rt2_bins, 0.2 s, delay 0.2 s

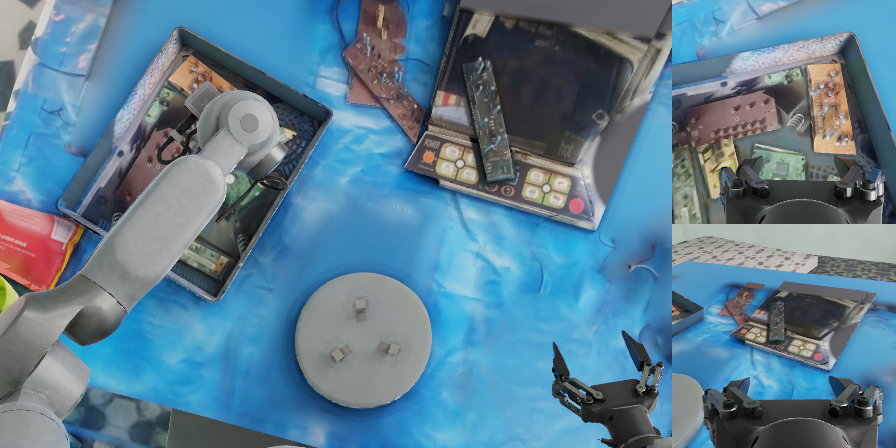R 297 -320 207, 78 24 -58, 28 -96 -2, 89. L 547 196 79, 26 25 -93, 79 -60 6, 83. Camera 115 -20 1451, 23 3 -97, 11 -99 0

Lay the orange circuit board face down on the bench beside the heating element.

0 128 128 128 128 128 128 0 139 128 123 135 127 126 15
